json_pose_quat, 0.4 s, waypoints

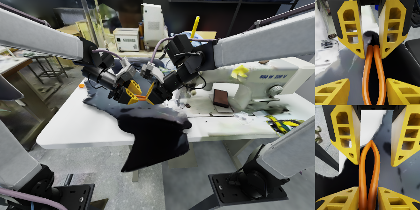R 267 4 159, 11 74 -66, 99 -16 -1, 19. L 283 51 155, -18 -85 -50, -98 20 0, 39. Camera -74 2 428, 74 -7 -67, -7 -100 2
{"right": {"position": [0.267, 0.004, 0.159], "rotation": [0.272, -0.696, -0.588, -0.310], "gripper": 0.019}, "left": {"position": [0.283, 0.051, 0.155], "rotation": [0.388, 0.547, -0.672, 0.315], "gripper": 0.039}}

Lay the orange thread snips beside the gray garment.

{"right": {"rotation": [0.273, -0.695, -0.589, -0.310], "gripper": 0.014}, "left": {"position": [0.277, 0.053, 0.151], "rotation": [0.391, 0.551, -0.669, 0.309], "gripper": 0.024}}
